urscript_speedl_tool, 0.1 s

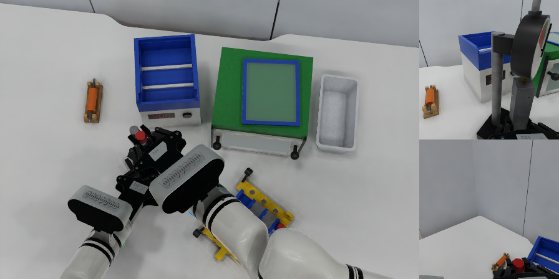R -108 790 266, -62 41 67, 74 0 68, 18. L -112 976 258, 34 50 80, 92 -1 -39, 22. Camera 1025, 0 95 32, 100 0 0

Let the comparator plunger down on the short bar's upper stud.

speedl(in_tool([-0.012, -0.001, 0.001, 0.01, -0.03, -0.01]), a=5) # right
rq_move(255) # right
speedl(in_tool([-0.006, 0.002, 0.000, 0.00, 0.00, 0.00]), a=5) # left
rq_move(255) # left
